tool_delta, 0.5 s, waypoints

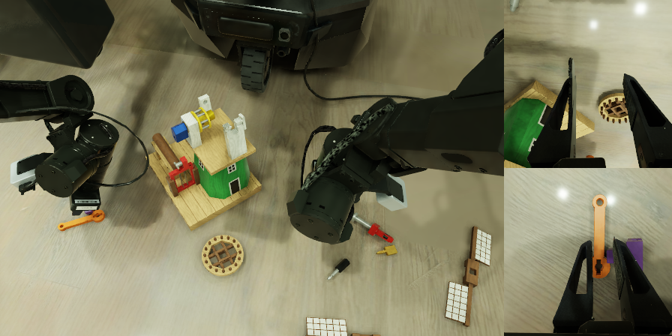R -325 585 324, -48 86 -17, -35 0 94, 18. L 103 518 271, -4 100 9, -9 8 -99, 36. Camera 642, 0 82 58, 100 0 0

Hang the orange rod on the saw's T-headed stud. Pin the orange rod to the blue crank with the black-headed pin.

R494501499500500500499 L522514520496500472499
